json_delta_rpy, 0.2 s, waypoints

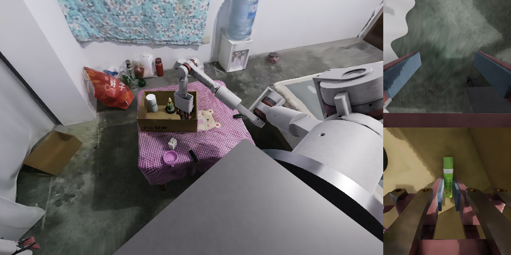R 592 -434 26, 1 0 -100, -97 -25 -1, 14. L 536 386 -43, 2 -2 -100, -1 -100 2, 78. Base. Head -42 51. Camera 99 -38 781, 45 -41 -79, -67 -74 0

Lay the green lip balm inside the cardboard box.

{"right": {"position": {"x": -0.8, "y": -0.3, "z": -3.5}, "rotation": {"roll": -0.1, "pitch": 0.1, "yaw": 0.1}, "grip": 0.00}, "left": {"position": {"x": 0.2, "y": 0.2, "z": 0.3}, "rotation": {"roll": 0.0, "pitch": 0.0, "yaw": 0.1}}, "head": {"pan": 0.1, "tilt": -0.1}}
